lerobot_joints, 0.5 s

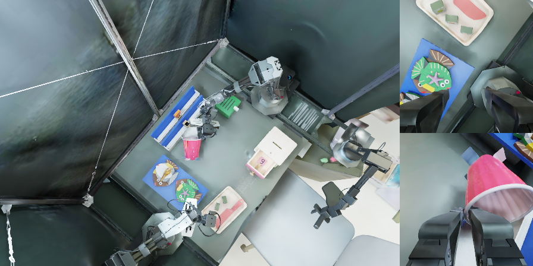R joints -35 11 26 64 41 -123, 147 -31 94, -27 66 -70, 78 58 25, 3. L joints -17 -34 31 0 92 42, -44 296 232, -1 0 -100, -51 86 0, 52. Camera -40 195 1511, 14 -17 -97, -78 -62 -1
{"right_j1.pos": -35.5, "right_j2.pos": 11.5, "right_j3.pos": 26.4, "right_j4.pos": 63.6, "right_j5.pos": 41.3, "right_j6.pos": -123.3, "right_grip.pos": 5, "left_j1.pos": -16.6, "left_j2.pos": -33.6, "left_j3.pos": 30.9, "left_j4.pos": -0.2, "left_j5.pos": 92.2, "left_j6.pos": 42.1, "left_grip.pos": 85}

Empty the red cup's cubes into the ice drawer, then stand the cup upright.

{"right_j1.pos": -42.4, "right_j2.pos": 15.2, "right_j3.pos": 30.9, "right_j4.pos": 82.8, "right_j5.pos": 51.6, "right_j6.pos": -141.8, "right_grip.pos": 0, "left_j1.pos": -16.6, "left_j2.pos": -33.6, "left_j3.pos": 30.9, "left_j4.pos": -0.2, "left_j5.pos": 92.2, "left_j6.pos": 42.1, "left_grip.pos": 86}
